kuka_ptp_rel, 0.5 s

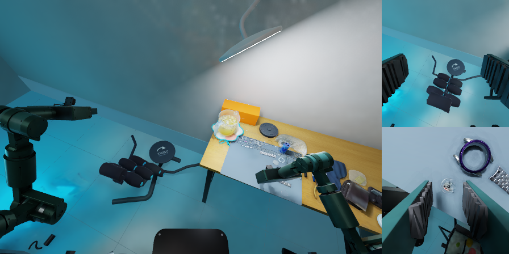R joints -100 77 98 -115 15 93 7, 378 -362 42, 22 3 -98, 12 -99 -1, 31. L joints 57 79 -85 -117 0 103 -17, 551 449 340, 74 -2 -67, -3 -100 0, 80. Torso joints 60. Base. Camera 59 1 830, 64 0 -77, 0 -100 0

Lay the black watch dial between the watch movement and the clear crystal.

R: PTP_REL {A1 0.40, A2 -0.58, A3 0.17, A4 -0.71, A5 0.46, A6 1.08, A7 1.35}
R: GRIP(30.3)
